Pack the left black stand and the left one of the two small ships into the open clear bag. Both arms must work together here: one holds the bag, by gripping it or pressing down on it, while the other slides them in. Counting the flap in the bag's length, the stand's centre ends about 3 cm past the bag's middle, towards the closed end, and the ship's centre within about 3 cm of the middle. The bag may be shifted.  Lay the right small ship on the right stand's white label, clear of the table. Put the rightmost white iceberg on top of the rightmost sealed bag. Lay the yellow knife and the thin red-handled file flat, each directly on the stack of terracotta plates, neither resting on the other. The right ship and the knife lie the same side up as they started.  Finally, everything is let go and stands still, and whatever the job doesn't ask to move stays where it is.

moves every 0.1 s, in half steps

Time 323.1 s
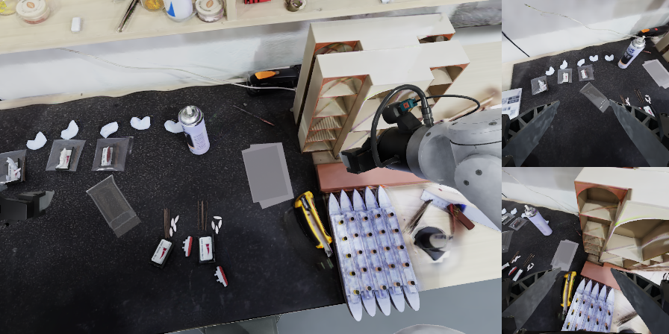C565 R545638324473582551590503543082e608582229 L400638301504583555599503489083e376580191

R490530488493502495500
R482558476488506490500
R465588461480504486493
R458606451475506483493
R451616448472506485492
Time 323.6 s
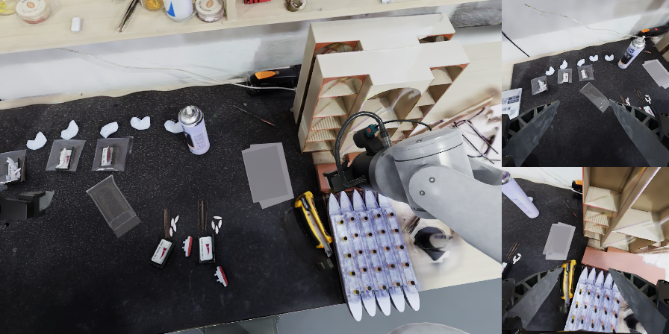C565 R542653319487590542593497536076e609587238 L400638301504583555599503489083e376580191

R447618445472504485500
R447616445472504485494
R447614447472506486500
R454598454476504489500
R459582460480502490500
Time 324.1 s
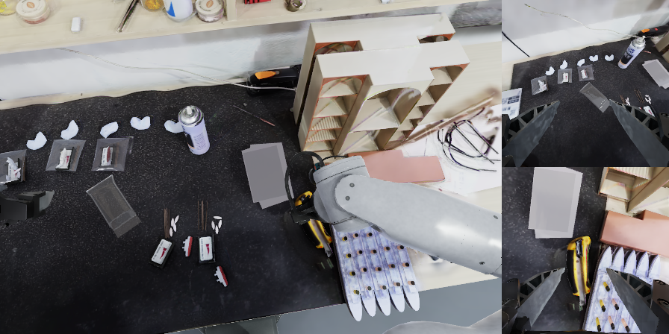C565 R532683306505598520595489530068e601609260 L400638301504583555599503489083e376580191

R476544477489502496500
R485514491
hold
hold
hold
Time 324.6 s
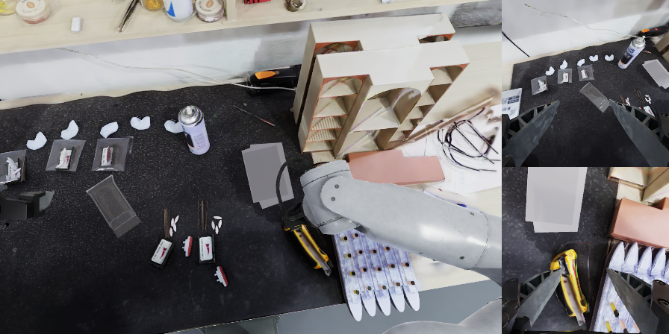C565 R530686304506598517595489530068e599614263 L400638301504583555599503489083e376580191

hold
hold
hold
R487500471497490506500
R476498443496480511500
